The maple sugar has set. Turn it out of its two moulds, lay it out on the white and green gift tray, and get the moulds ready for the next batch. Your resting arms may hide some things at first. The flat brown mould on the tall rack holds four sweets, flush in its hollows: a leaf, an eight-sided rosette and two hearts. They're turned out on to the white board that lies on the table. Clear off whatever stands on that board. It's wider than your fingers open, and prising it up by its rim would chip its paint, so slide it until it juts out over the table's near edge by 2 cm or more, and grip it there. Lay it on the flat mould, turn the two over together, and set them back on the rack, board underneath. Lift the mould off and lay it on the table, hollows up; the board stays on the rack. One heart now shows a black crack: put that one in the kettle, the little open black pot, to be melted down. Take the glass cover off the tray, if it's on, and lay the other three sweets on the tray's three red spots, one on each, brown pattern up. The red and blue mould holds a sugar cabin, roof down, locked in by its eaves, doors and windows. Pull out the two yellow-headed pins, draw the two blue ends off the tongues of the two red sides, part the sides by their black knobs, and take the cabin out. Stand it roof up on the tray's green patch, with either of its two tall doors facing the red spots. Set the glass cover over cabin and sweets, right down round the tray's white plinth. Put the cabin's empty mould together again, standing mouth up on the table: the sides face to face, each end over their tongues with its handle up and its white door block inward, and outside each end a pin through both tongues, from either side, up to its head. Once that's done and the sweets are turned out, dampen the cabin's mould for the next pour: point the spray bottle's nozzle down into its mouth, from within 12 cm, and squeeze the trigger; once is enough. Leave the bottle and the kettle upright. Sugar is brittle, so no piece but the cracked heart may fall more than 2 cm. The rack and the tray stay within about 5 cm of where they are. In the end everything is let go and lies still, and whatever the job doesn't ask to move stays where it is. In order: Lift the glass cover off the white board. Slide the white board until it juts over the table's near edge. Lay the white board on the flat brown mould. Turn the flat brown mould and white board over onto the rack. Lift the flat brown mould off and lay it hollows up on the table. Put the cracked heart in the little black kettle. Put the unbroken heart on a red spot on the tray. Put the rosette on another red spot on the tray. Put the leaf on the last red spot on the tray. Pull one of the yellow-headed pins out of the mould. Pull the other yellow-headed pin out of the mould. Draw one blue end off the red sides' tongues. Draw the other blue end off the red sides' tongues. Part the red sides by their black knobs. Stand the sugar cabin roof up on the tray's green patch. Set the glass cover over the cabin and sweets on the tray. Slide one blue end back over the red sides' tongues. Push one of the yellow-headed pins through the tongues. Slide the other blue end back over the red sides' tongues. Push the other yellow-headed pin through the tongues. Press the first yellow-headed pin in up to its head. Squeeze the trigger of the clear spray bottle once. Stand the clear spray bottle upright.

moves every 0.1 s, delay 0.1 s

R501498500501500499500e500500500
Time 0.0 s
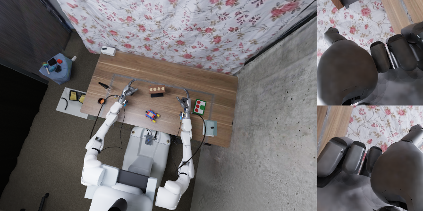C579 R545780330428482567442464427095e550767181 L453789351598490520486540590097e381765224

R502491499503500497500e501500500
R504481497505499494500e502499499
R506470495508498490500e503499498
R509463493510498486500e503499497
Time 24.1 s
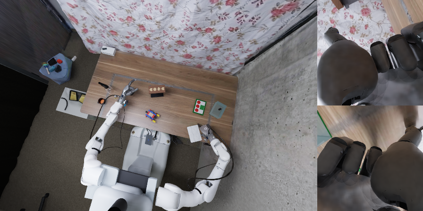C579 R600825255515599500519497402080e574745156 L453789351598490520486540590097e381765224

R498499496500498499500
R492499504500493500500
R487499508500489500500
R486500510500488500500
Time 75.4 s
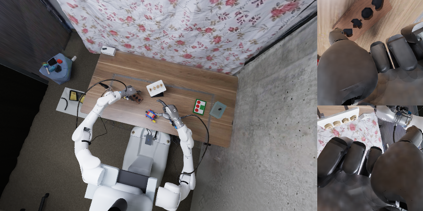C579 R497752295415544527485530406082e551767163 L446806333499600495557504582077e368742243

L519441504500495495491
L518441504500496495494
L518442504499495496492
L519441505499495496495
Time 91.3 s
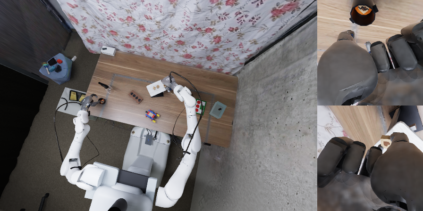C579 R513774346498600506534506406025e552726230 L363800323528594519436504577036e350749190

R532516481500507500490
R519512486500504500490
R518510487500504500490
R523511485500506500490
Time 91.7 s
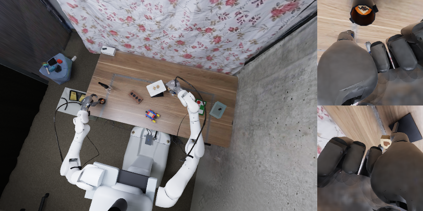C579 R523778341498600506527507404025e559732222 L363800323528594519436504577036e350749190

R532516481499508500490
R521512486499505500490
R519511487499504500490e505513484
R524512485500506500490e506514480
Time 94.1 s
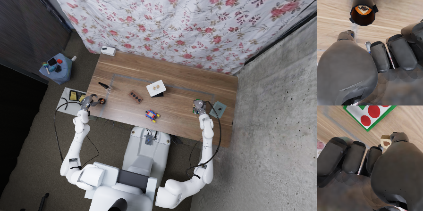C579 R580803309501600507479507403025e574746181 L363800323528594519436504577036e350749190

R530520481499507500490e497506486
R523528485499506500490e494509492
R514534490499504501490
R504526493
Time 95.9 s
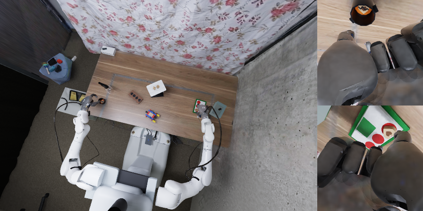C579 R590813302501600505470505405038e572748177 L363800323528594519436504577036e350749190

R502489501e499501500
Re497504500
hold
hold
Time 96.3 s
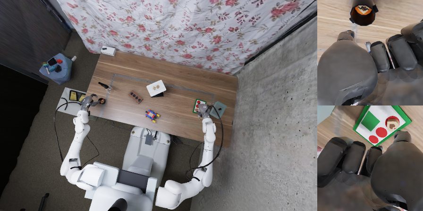C579 R590808303502600506470506405038e573748176 L363800323528594519436504577036e350749190

hold
hold
R489493506500497500500
R476486512500495500500
R476486513501495500500
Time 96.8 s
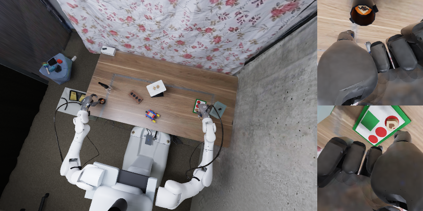C579 R589807303502600505472506404038e573748177 L363800323528594519436504577036e350749190

R475486513501494500500
R472486513500494500500
R466482517500493501500
R476487513500495501500
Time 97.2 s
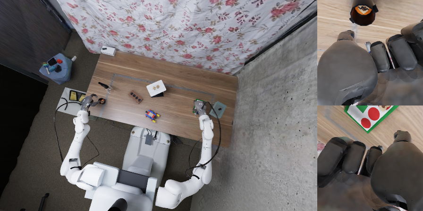C579 R579801308501600505479506402038e572748181 L363800323528594519436504577036e350749190

R477486513501495500500
R473485513501494500500
R466482516501493500500
R477487512500495500500
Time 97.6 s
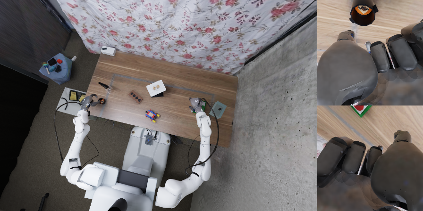C579 R569796313500600506486506401038e571747186 L363800323528594519436504577036e350749190

R476487512500495500500
R473486514500494500500e492502518
R467482517501493500500e490502521
R477487512501495500500
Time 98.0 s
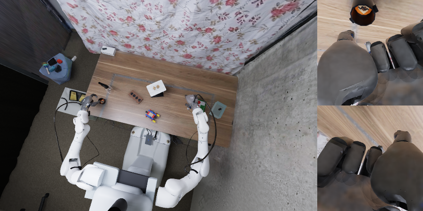C579 R559791318500600505494505400038e569747192 L363800323528594519436504577036e350749190

R478487512501495500500
R473486513500494500500
R467482516500493500500
R477487511500495500500
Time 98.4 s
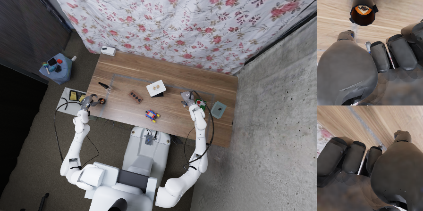C579 R549785323500600506501506400038e567747198 L363800323528594519436504577036e350749190

R478487511501495500500
R474486513500495500500
R467482516500493500500
R477487512500495500500
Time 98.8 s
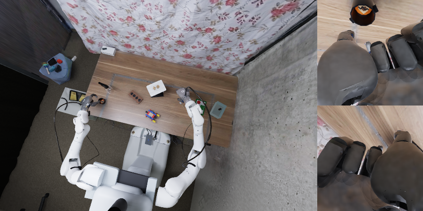C579 R540780327499600506508506401038e564745205 L363800323528594519436504577036e350749190

R478487511500495500500
R474486513500494500500
R467482516501493500500e484493524
R477488511501496500500e488496517
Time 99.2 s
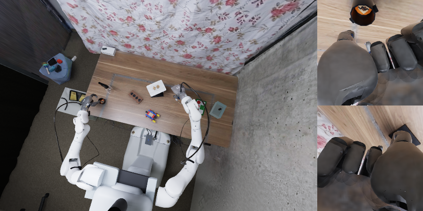C579 R530775332499600505516506401038e561742213 L363800323528594519436504577036e350749190

R477487511500496500500
R475485513500494500500
R467481516501492500500
R478487511500495500500
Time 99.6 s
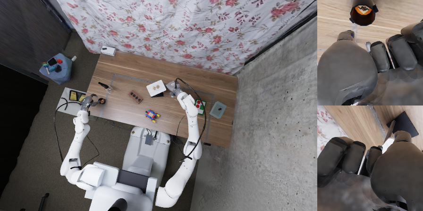C579 R520769337498600506523506403038e556738220 L363800323528594519436504577036e350749190

R478487511500496500500
R474486513500495500500
R468483515500493499500
R478487510500495499500
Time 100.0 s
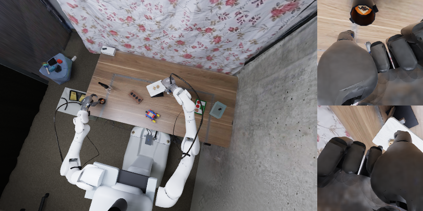C579 R511764341498600505530506405038e552733227 L363800323528594519436504577036e350749190

R482490509501496500500
R482494509500496500500
R481495509500496500500
R484494508500497500500
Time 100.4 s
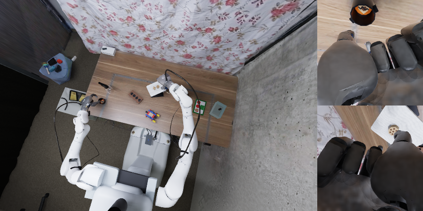C579 R503761345497600505535506407038e547727233 L363800323528594519436504577036e350749190

R491501505
R495506502
R497509501500499499500
R496509501
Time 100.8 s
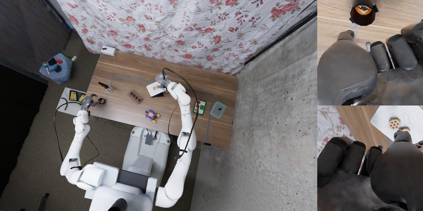C579 R500761347497600505537506407038e545725235 L363800323528594519436504577036e350749190

R496508501
R496507501
R496506500
R497504499
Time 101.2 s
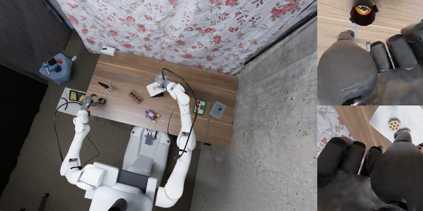C579 R499764347497600505537506407038e544726235 L363800323528594519436504577036e350749190

R498502500
R498501500
hold
hold
hold
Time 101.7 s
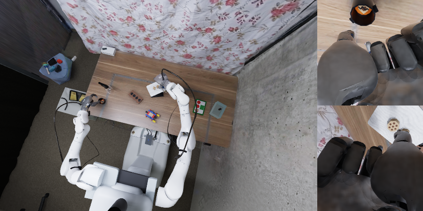C579 R499765347498600505538506408038e544726235 L363800323528594519436504577036e350749190

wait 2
R500510500
R500521500
R501530499
R501532498
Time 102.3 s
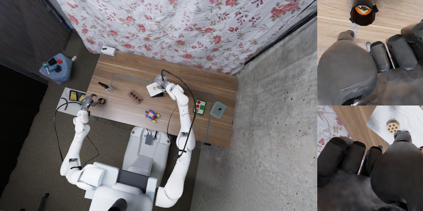C579 R498769348497600506538506408038e543728234 L363800323528594519436504577036e350749190

R501528498500500500492
R500524498500500500492
R501515499
R502508499
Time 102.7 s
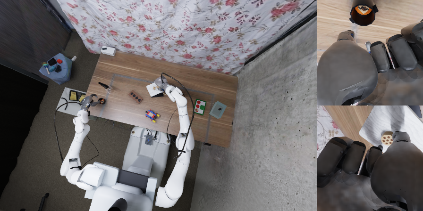C579 R498779347497600506538507408033e543731233 L363800323528594519436504577036e350749190

R501503500500500500468
R501502499499500500468
R501502499499500500480
R501502499499499500480
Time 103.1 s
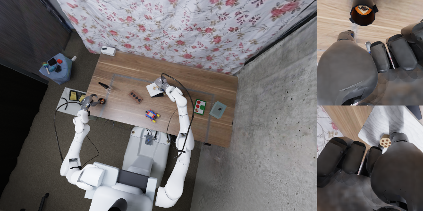C579 R498780347497600506537507407024e543731233 L363800323528594519436504577036e350749190

R501502499500499500480
R501493499
R501484499
R501474501
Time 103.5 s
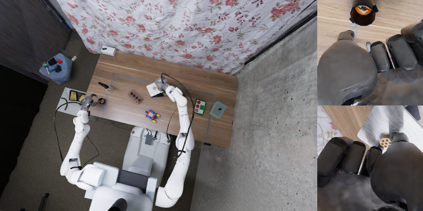C579 R498780347498600505538505408024e543730233 L363800323528594519436504577036e350749190

R501467503
R501476504
R502488503
R502496502
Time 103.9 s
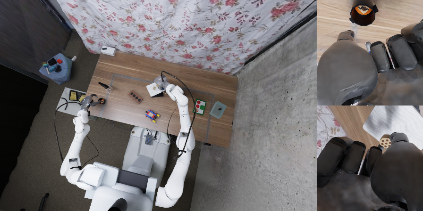C579 R498772347497600505538506408024e544728234 L363800323528594519436504577036e350749190

R501497501
R501497501
R501497501
R501498501
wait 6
R514497497500505500490
R529494493500510500490
